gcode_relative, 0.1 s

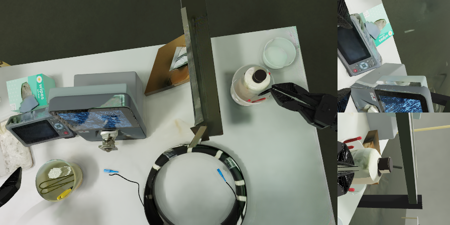R 454 -253 117, 49 86 -12, 86 -50 -5, 8. L 263 454 209, 76 -29 -59, -36 -93 0, 92. Camera 284 -1 840, 14 7 -99, 0 -100 -7

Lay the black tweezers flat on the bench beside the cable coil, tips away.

T1 G91 G1 X-0.7 Y-0.5 Z16.5 A0.0 B0.0 C0.1 S0.0
